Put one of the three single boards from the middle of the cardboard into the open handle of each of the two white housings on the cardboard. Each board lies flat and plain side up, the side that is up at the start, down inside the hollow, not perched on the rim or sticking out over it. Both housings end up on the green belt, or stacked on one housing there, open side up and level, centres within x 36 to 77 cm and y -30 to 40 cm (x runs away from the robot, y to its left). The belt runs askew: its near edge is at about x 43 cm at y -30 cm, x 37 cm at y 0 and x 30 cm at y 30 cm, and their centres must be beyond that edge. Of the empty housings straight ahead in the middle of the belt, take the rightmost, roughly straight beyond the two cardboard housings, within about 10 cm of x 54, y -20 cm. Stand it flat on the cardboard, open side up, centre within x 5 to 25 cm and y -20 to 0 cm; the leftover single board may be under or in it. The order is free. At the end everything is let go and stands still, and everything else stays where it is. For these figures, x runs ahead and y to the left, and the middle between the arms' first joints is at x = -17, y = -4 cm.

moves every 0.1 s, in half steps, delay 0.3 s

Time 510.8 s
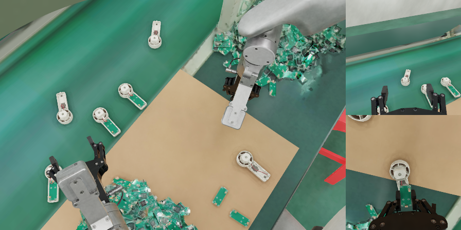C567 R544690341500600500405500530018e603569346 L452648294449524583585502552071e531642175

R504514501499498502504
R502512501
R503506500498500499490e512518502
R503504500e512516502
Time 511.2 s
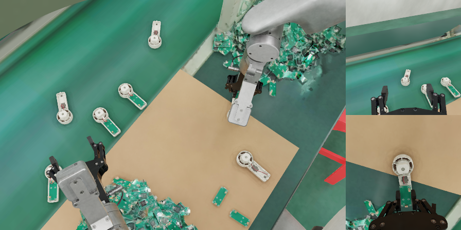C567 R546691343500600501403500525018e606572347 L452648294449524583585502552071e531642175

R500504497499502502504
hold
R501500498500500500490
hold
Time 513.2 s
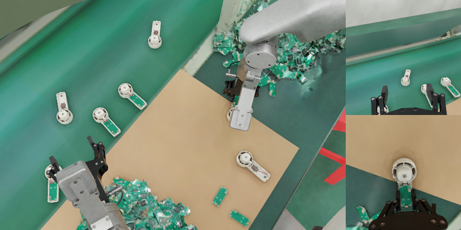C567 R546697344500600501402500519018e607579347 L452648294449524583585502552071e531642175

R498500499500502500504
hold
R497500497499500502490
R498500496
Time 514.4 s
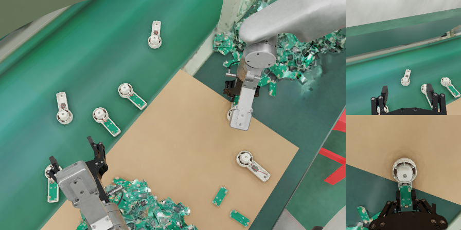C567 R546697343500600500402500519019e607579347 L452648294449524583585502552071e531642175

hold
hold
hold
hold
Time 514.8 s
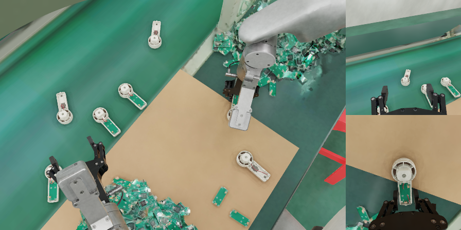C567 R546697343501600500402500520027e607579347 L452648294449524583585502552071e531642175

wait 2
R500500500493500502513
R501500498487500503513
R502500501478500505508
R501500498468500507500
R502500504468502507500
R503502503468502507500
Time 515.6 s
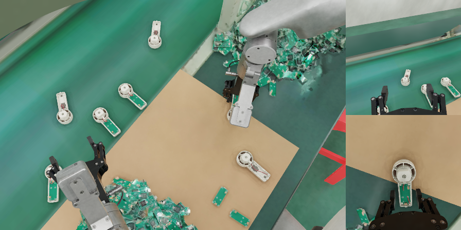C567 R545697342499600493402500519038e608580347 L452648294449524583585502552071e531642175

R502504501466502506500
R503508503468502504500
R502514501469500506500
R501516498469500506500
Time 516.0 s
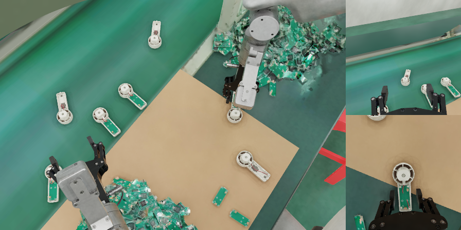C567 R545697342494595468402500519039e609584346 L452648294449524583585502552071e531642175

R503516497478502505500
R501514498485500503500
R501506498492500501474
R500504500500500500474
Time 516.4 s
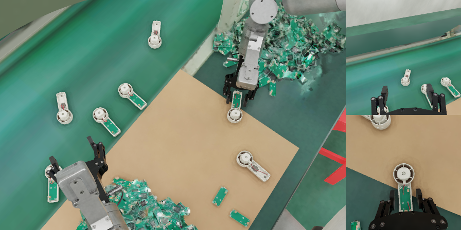C567 R545698342490585449402500519039e606591345 L452648294449524583585502552071e531642175

R500500500500500500483
R500500500500500500489
R500500500500500500489
R498500499500500500489
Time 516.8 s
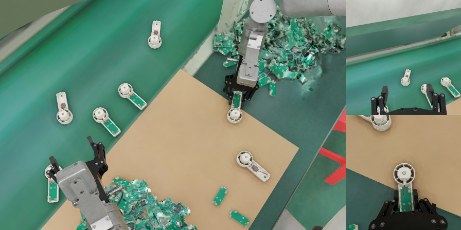C567 R545699341489582444402500520025e604595344 L452648294449524583585502552071e531642175

R500490500
R500482500
R497456503
R497438503
R496436507
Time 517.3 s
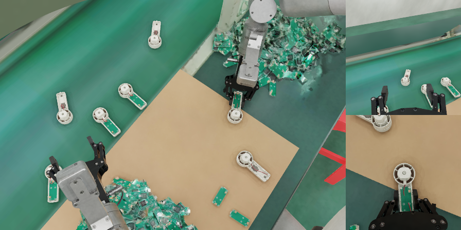C567 R545699341489582443402501520025e604594344 L452648294449524583585502552071e531642175

R498446506
R499468504e506470505
R497488503e497480503
R502498504
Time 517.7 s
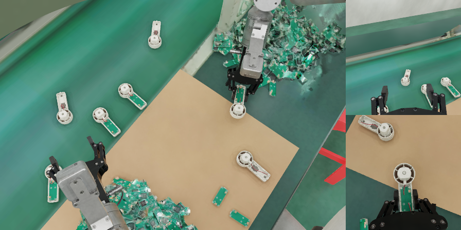C567 R546688341489582443402501520025e608588346 L452648294449524583585502552071e531642175

hold
hold
hold
R488498505502508501490
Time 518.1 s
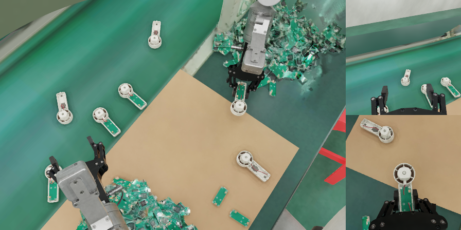C567 R545686341489582444402501520025e609585346 L452648294449524583585502552071e531642175

R474498509502516501490
R460498516500526500490
R445500522500536500490
R441502521500538500490
R442500519500538500490
R444500521500538500490
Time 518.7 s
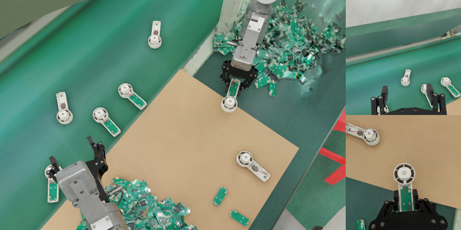C567 R539685344480582446406500535025e608585346 L452648294449524583585502552071e531642175

R445500519500538500490
R443502518500538500490
R442500516499538502490
R442500516499538502490
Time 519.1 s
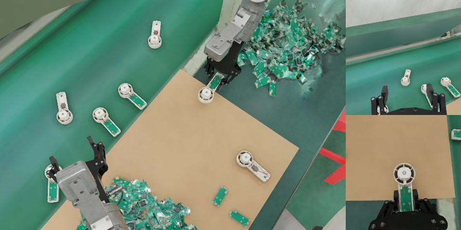C567 R527685349466582455420500561025e607586346 L452648294449524583585502552071e531642175

R443500518500536500490
R442500516500536500490
R442500516500538500490
R443502515500538500490
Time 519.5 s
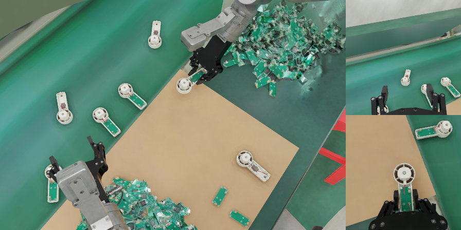C567 R515685354454582467441500581025e606587346 L452648294449524583585502552071e531642175

R443502515499536502490
R442502514499536502490
R442502516498538499490
R443500515498538499490
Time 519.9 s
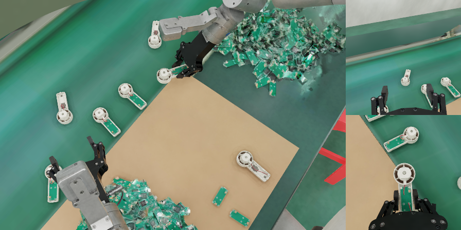C567 R504685358447582480464499593025e603589345 L452648294449524583585502552071e531642175

R442500516500536500490e469534484
R442502514499536502490e466538479
R441506511499538502490
R454518508500530500490
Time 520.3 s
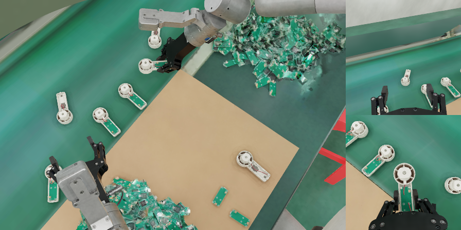C567 R493685363443582496492500600025e598592343 L452648294449524583585502552071e531642175

R463526503497520500490
R483538499497510500490
R493540496
R500538497
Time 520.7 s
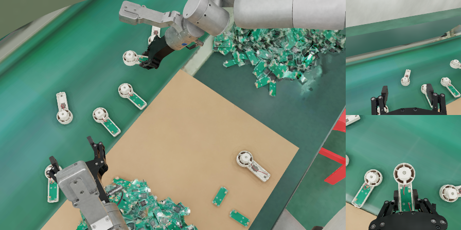C567 R481686368444582512519499598025e589599338 L452648294449524583585502552071e531642175

R503526497
R503520497
R501520498
R501520498
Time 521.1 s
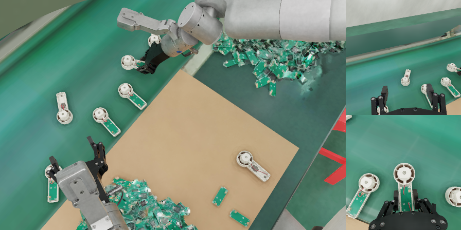C567 R479693368444582513522500597025e584603335 L452648294449524583585502552071e531642175

R500518497
R501516498
R501516496
R501516498
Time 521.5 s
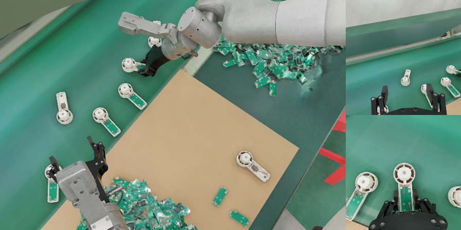C567 R479696368444582513522500597025e583605334 L452648294449524583585502552071e531642175

R501512498501500498515
R501506498501502498515
R503504497500500500512
R501504496
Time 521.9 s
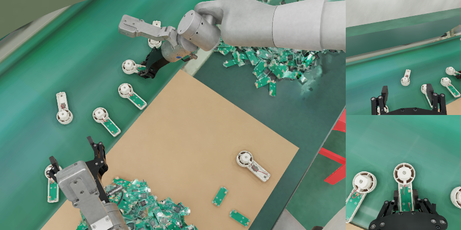C567 R479698368444582513522500597026e582606332 L452648294449524583585502552071e531642175

hold
hold
hold
hold
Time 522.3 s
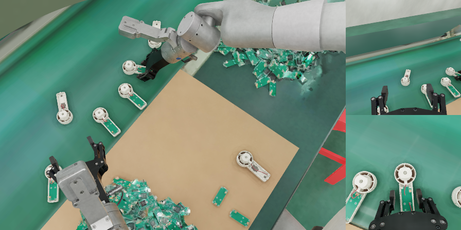C567 R479699368444582513523500597039e582606332 L452648294449524583585502552071e531642175

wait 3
R500484500
R500466500
R501444508500506503513
R503434513502510504513
R509454521504522508509
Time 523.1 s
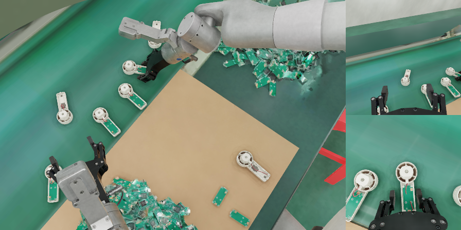C567 R479699367444582513522500598039e582606332 L452648294449524583585502552071e531642175

R514476527505532512500
R522498521503534513500
R521504518503534513500
R520506520505536512500
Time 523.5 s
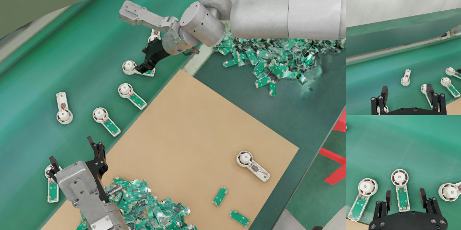C567 R480688370443579522534499594052e589604337 L452648294449524583585502552071e531642175

R521506518507536511500e518542481
R521506515507536511500e511542478
R520508514507536511500
R515506513506534508500
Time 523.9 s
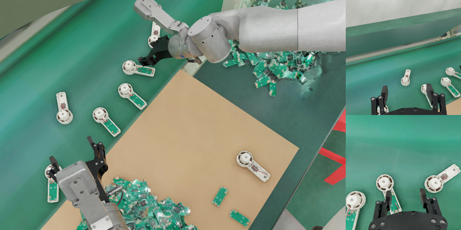C567 R483687375443573538555499584052e594609336 L452648294449524583585502552071e531642175

R514504512506530508500
R508504506505520507500
R508504506505516504500
R509500511505518504500
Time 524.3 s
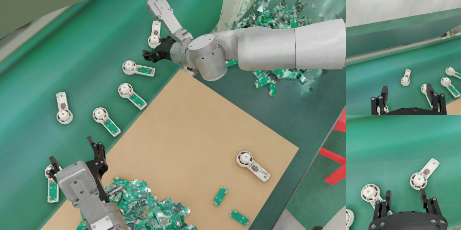C567 R488687380452565559577499564052e595616331 L452648294449524583585502552071e531642175

R508500509505518504500
R506502508505516504500
R505502507503514503500
R506502508504514501500
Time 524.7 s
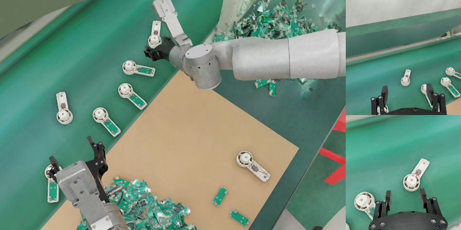C567 R490687383458561568585500553052e592619329 L452648294449524583585502552071e531642175

R503500505503508503500
hold
hold
hold
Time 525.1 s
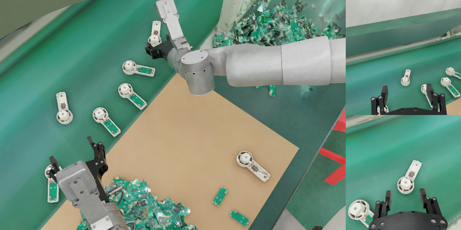C567 R491687384464558573590499544052e590620326 L452648294449524583585502552071e531642175

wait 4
R497506510
R492512522
R483520536
R477524546
R483526533
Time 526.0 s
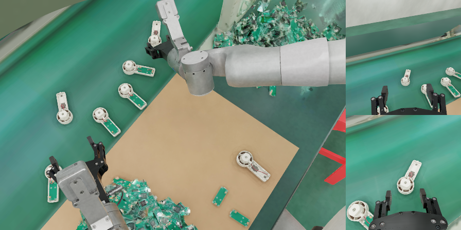C567 R491689386464558573590500544052e588620325 L452648294449524583585502552071e531642175

R490526518
R493522505
R494514500
R496506499
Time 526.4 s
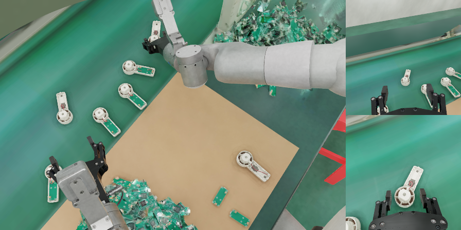C567 R488695393464558573590500544052e580620321 L452648294449524583585502552071e531642175

hold
R498498499501500498475
R498498499501500498475
R497498500500500500483
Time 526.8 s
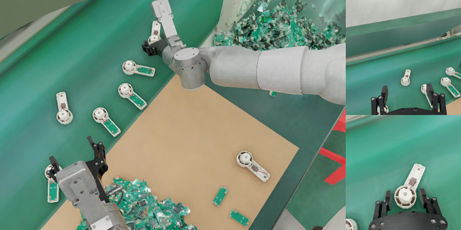C567 R488698393464558573590501543052e577620318 L452648294449524583585502552071e531642175

R499498502500500500490
R499498502500500500490
R499498502500500500490
R497488500
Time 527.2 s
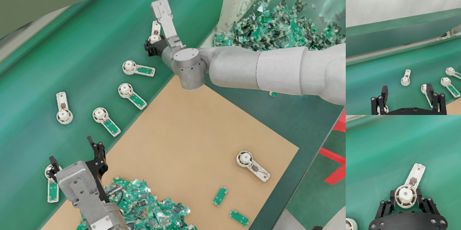C567 R488698393465558574590500543038e576620318 L452648294449524583585502552071e531642175

R497480500
R500456503
R502438504
R499436507
R498446506
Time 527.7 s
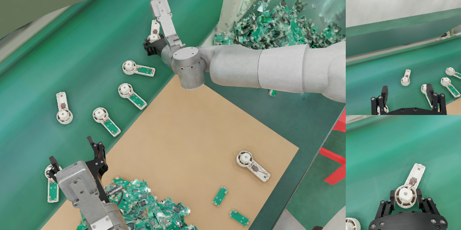C567 R487696393464558573590500544038e577620319 L452648294449524583585502552071e531642175

R499470504
R499486504
hold
hold
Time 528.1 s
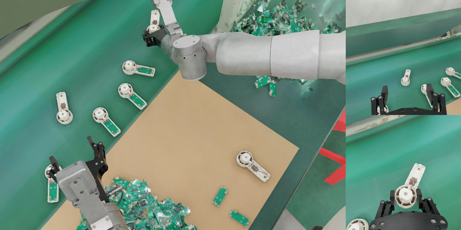C567 R487685393465558573590500543038e583617325 L452648294449524583585502552071e531642175

hold
R511498491500496500490
R518498479500492500490
R535506461501484498490
R545508449501478498490
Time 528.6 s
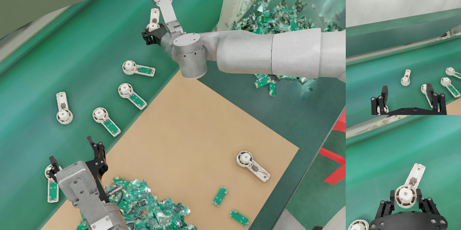C567 R487683393464558573590500544038e585617327 L452648294449524583585502552071e531642175

R553512446500476497490
R553510446500476497490
R552508444500476497490
R552508444498476499490
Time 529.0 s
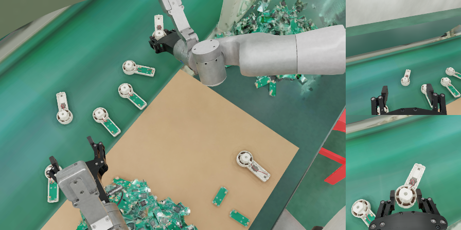C567 R493683384455557569584500555038e598618331 L452648294449524583585502552071e531642175

R552508444498476499490e581498500
R553508446500478497490e576496496
R555512444498478499490
R552508444498476499490
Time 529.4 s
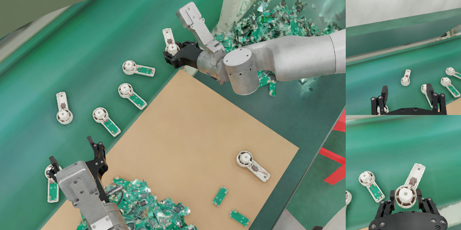C567 R501683374445557561574500567038e613616334 L452648294449524583585502552071e531642175

R553508446500478497490
R552506444501478498490
R550508443498478499490
R552510444500478497490
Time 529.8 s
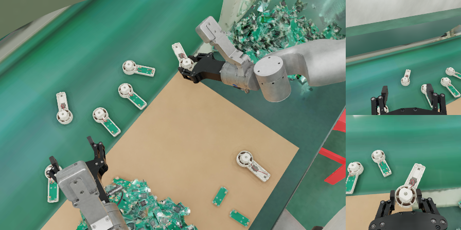C567 R510683363435557550561500579038e627614334 L452648294449524583585502552071e531642175

R552506444501476498490
R553508443498476499490
R553508446498478499490e551476486
R552508444500478497490e548478483
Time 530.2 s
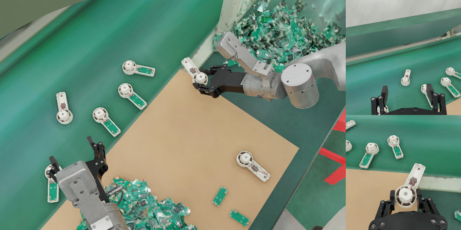C567 R520683350427557537545499589038e639607334 L452648294449524583585502552071e531642175

R552508444500478497490
R551506446498478499490
R543518455498484499490
R534530466498488499490
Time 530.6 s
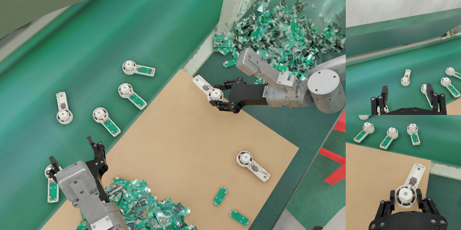C567 R529683338421557524529499596038e649602331 L452648294449524583585502552071e531642175

R520542480498492499490
R511544493
R504538493
R502524491
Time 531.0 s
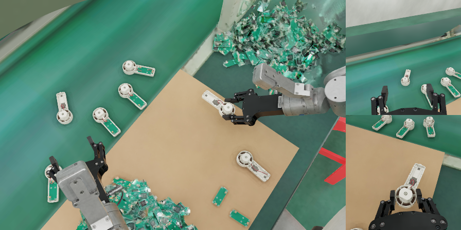C567 R536686331419557515517499598038e653599330 L452648294449524583585502552071e531642175

R501520493
R500520494
R502522494
R502520494
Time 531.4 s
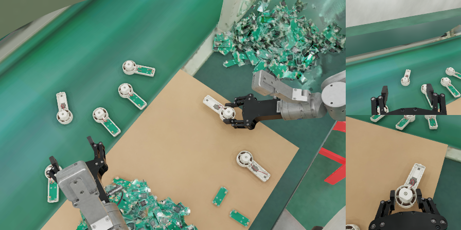C567 R537692331419557515517499599038e651602330 L452648294449524583585502552071e531642175

R502518494
R501516493
R502516494
R502512494498500499516
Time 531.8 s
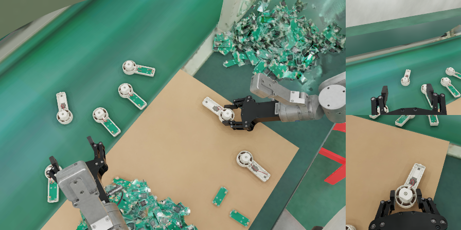C567 R537695331419557515517499599038e650604330 L452648294449524583585502552071e531642175

R502506494498500499516
R501504496498500499512
R501504496
R501504496
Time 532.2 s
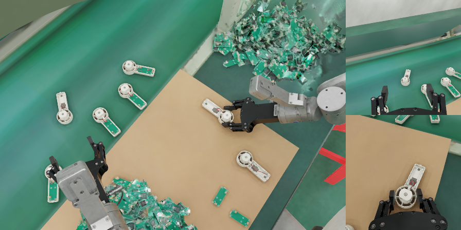C567 R537697331419557515517499599045e649605330 L452648294449524583585502552071e531642175

R501502496
R501502496
R501504496
R503504497
R503504497
R503504497
R503504497
R503504497
R503502497
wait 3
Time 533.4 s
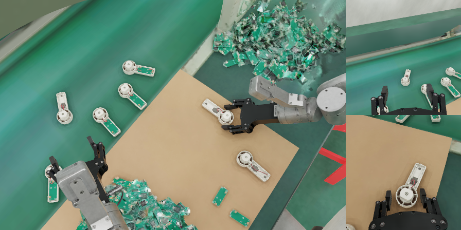C567 R537698330419557514517499599052e649605330 L452648294449524583585502552071e531642175

R500486500
R500470500
R498450496500502497492
R498436490501504496492
R496452468499506486495
R500476448497510476500
